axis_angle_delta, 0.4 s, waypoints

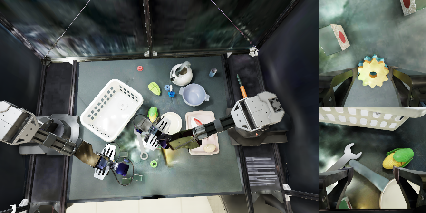R -2 9 87, 44 40 -80, 81 -57 16, 63. L -147 218 14, -1 -2 -100, -94 35 0, 51. Camera -180 -27 1003, 30 -1 -96, -5 -100 0

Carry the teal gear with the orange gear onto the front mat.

right position: 0.0 0.0 0.0; rotation: 0.98 -0.18 0.08 0.1
left position: -0.3 0.0 0.4; rotation: 0.76 -0.64 0.06 0.6; gripper: 1.1
